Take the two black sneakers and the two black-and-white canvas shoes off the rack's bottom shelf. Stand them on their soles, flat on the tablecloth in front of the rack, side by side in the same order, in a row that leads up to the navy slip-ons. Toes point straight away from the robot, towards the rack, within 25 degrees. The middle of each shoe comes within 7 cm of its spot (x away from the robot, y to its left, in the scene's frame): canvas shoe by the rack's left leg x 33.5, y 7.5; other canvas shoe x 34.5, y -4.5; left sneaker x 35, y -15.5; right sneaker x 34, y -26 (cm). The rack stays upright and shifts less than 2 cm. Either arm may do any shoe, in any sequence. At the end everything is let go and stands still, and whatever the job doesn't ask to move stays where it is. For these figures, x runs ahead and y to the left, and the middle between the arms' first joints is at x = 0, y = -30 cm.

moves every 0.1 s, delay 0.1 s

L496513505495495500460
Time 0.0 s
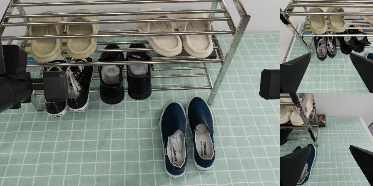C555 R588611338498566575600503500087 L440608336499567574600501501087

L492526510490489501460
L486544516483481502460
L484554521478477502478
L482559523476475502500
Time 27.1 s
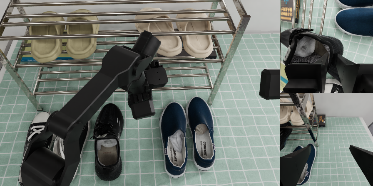C555 R588611338498566575600503501087 L503650353512592537520534408011

L500501449
L500501444
L499501442
L498502441500501500490
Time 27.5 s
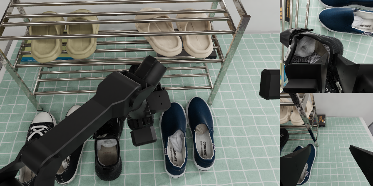C555 R588611338498566575600503501087 L503650333512592537520535408011

L497503443
L498502446500502500490
L498507457
L498513466499501500490
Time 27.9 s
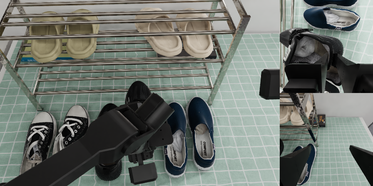C555 R588611338498566575600503501087 L503650311513592538518535408011

L498525481
L499533492498500500490
L500532499
L500526500498500501490
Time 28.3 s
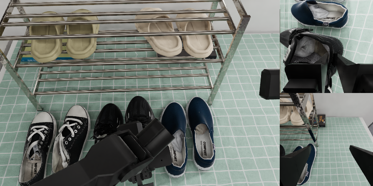C555 R588611338498566575600503501087 L502659303513592536518534408011

L500520500
L499517499
L499510500
L500504500
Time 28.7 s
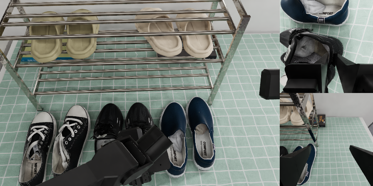C555 R588611338498566575600503501087 L502667303513593535518532407011

hold
hold
hold
L500501500500500500536
L500500500500500500536
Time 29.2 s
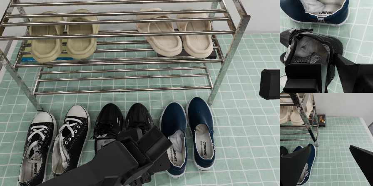C555 R588611338498566575600503501087 L502667303513593535518532407014

L498488498500500500530
L497477497500500500508
L492463498
L488455499
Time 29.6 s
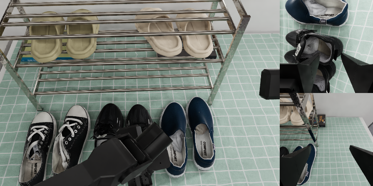C555 R588611338498566575600503501087 L502660303513593535518533407047

L479450503
L473449507
L470451509
L471453509
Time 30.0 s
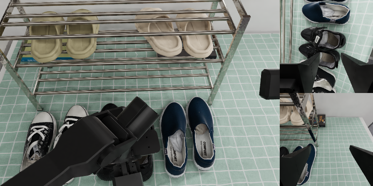C555 R588611338498566575600503501087 L493640305513593536518533407046

L478465506
L485476504
L493490502
L498498500
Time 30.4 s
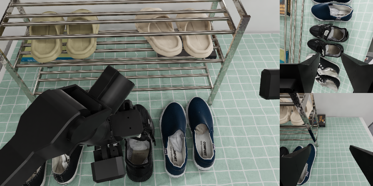C555 R588611338498566575600503501087 L486627308513593535519533407046

L500502499
hold
hold
hold
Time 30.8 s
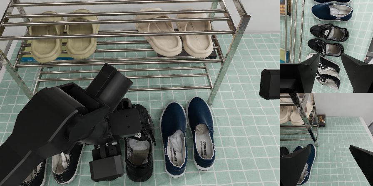C555 R588611338498566575600503501087 L485627308513593535518533407046

hold
hold
hold
hold
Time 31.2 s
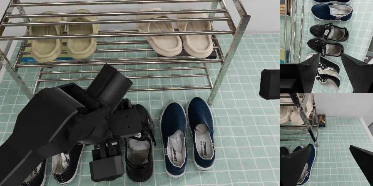C555 R588611338498566575600503501087 L485627308513593535518532407046

hold
hold
hold
hold
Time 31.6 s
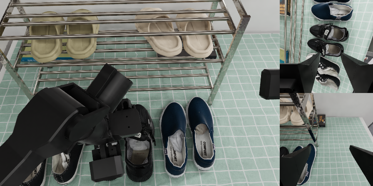C555 R588611338498566575600503501087 L485627308513593535518532407046

hold
hold
hold
hold
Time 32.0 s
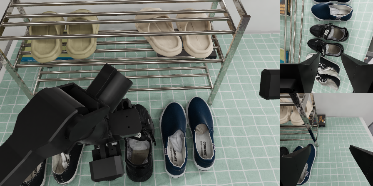C555 R588611338498566575600503501087 L485627308513593535518532407046

done
